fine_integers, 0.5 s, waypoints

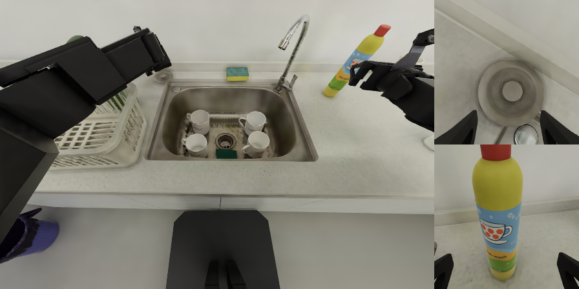R 636 -468 154, 95 -18 -27, -19 -98 0, 94. L 802 267 70, 60 22 -77, 48 -87 13, 58. Base. Camera 220 24 413, 51 -1 -86, -2 -100 0
63625,-46769,15447,24039,-2324,18244,9386,80245,26714,7039,-27985,-7905,-10543,5780,0,0,0

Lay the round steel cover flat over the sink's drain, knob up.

64775,-47108,15043,24039,-2324,18244,9524,80759,26008,5811,-26451,-8431,-10330,5735,-20,48,8
